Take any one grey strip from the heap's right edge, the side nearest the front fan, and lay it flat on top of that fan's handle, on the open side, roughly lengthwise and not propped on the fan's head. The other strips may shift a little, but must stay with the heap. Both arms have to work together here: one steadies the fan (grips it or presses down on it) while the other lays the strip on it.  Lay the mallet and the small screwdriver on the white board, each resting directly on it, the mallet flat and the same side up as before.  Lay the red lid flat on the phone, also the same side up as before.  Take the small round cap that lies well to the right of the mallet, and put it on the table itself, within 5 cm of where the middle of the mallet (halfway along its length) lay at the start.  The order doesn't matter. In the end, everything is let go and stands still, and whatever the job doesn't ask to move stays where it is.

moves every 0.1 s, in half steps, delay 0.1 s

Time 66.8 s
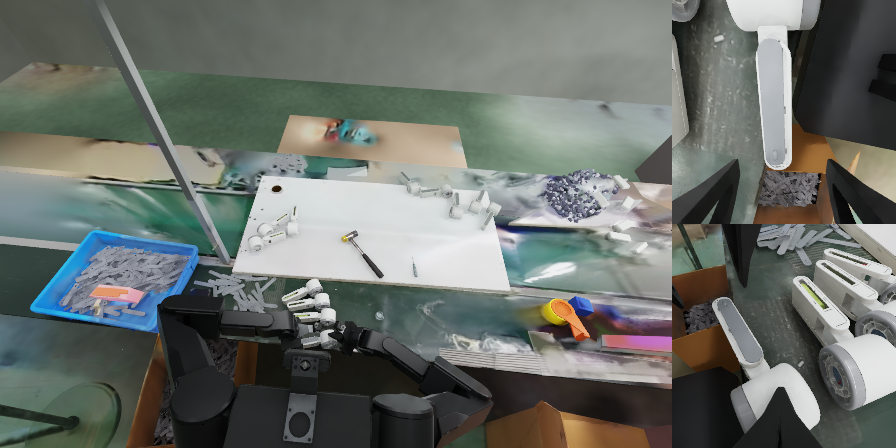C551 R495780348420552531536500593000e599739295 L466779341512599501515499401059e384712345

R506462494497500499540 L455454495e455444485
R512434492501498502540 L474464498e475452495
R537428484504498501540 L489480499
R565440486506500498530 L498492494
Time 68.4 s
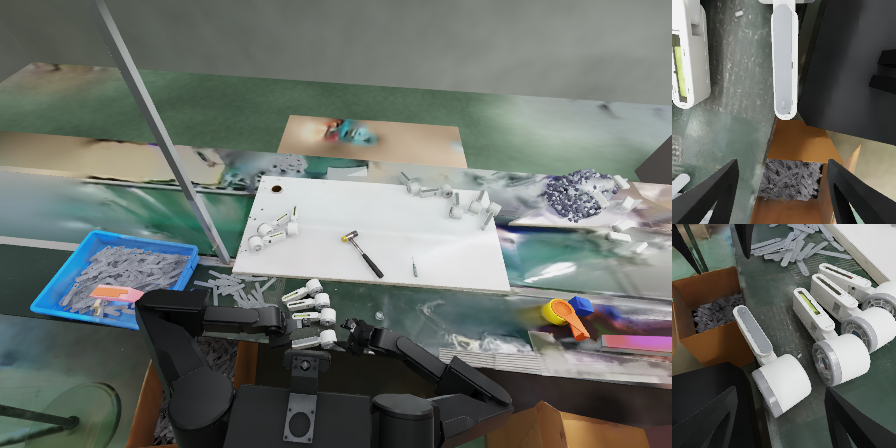C551 R503767344421553530536501593059e607730291 L459770341514599503516500401059e377701343

hold
hold
hold
hold
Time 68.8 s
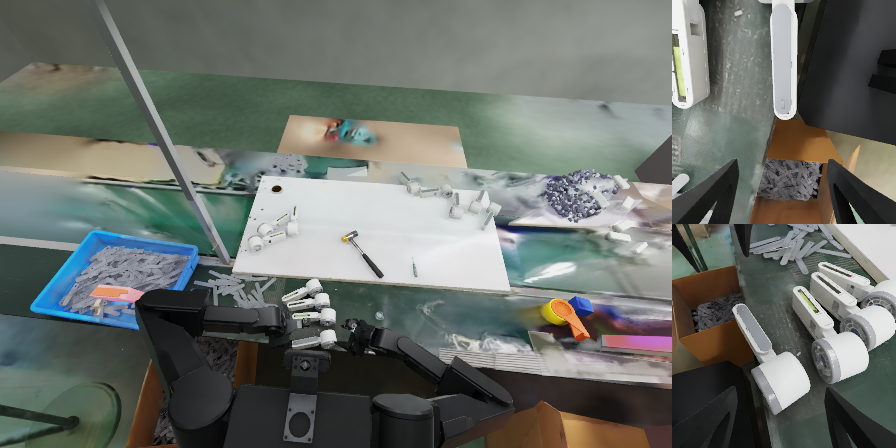C551 R504767344421553530536500593059e608730291 L459770341513599502516500401059e377701343

hold
hold
hold
hold
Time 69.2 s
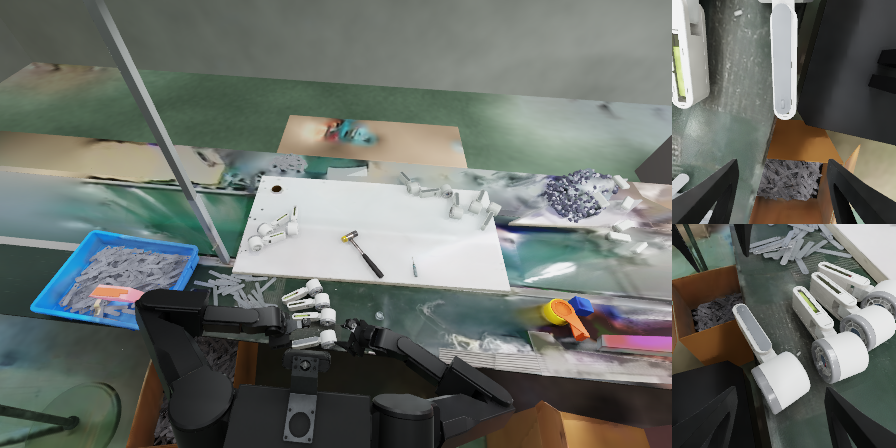C551 R504767344421553530536500593059e608730291 L459770341513599502516500401059e377701343

hold
hold
hold
hold
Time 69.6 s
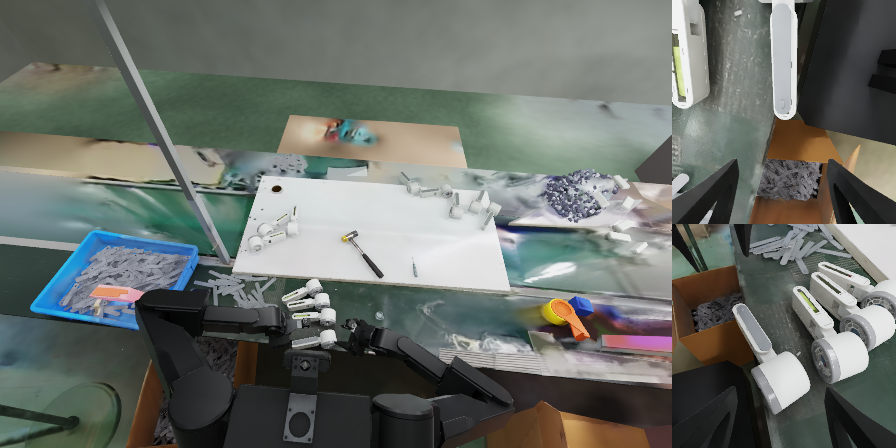C551 R504767344421553530536500593059e608730291 L459770341513599502516500401059e377701343

hold
hold
hold
hold
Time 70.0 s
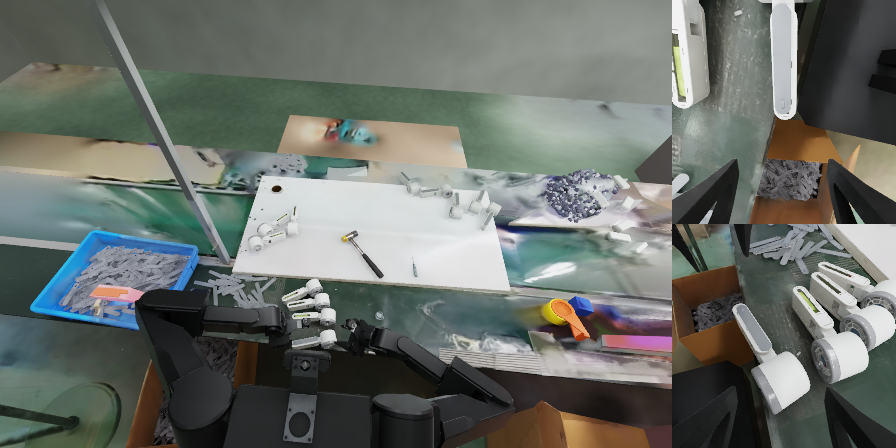C551 R504767344421553530536500593059e608730291 L459770341513599502516500401059e377701343

done
